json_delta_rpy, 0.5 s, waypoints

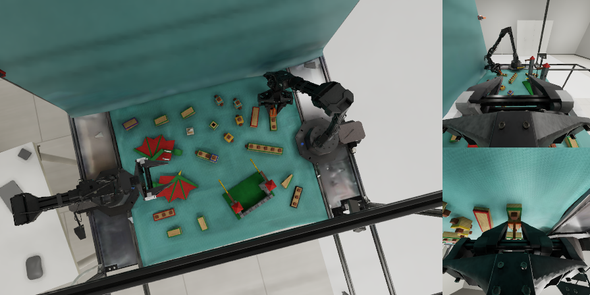R 181 -302 30, -49 10 -87, -19 -98 0, 30. L 0 189 306, 0 -100 2, -100 0 2, 66. Camera -94 22 1495, 12 -4 -99, -24 -97 1

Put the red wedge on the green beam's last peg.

{"right": {"position": {"x": -0.1, "y": 0.6, "z": -1.1}, "rotation": {"roll": -0.5, "pitch": -0.5, "yaw": 0.6}, "grip": 0.75}, "left": {"position": {"x": 0.0, "y": -0.1, "z": 0.2}}}
